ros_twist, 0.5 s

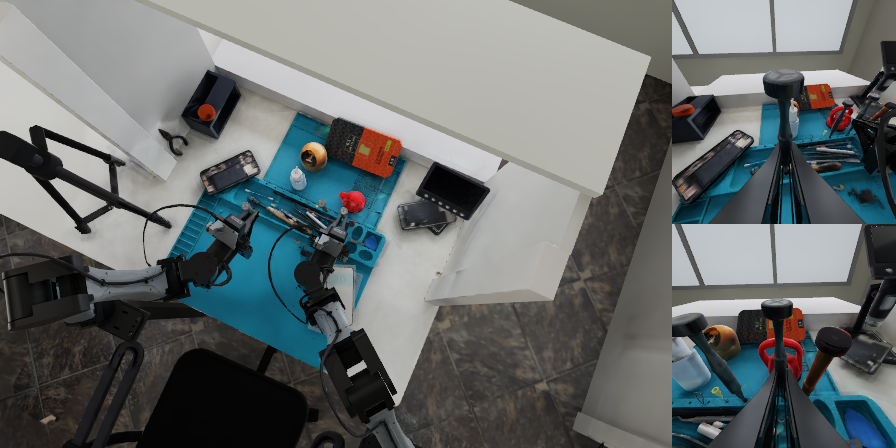R 441 -38 69, 100 1 -9, 0 -100 -2, 9. L 355 148 136, 97 -14 -18, -14 -99 1, 10. Camera 236 -111 1098, 18 8 -98, 42 -91 0

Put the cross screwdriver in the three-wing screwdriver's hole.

right_twist: {linear: {x: -0.001, y: -0.002, z: -0.012}, angular: {x: -0.01, y: 0.01, z: -0.01}}
right_gripper: {position: 0.000}
left_twist: {linear: {x: 0.000, y: 0.000, z: 0.000}, angular: {x: 0.00, y: 0.00, z: 0.00}}
left_gripper: {position: 0.000}
